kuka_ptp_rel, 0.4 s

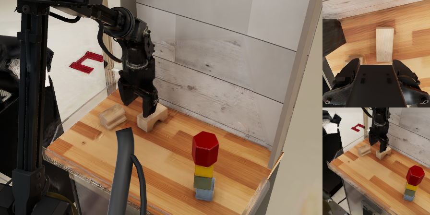R joints 14 24 14 3 51 23, 338 79 61, 1 1 -100, -20 -98 -1, 55. Camera -167 -293 585, 64 40 -65, 53 -85 0

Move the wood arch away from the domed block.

PTP_REL {A1 -0.90, A2 1.86, A3 -2.50, A4 -0.74, A5 0.26, A6 -1.26}
GRIP(56.0)
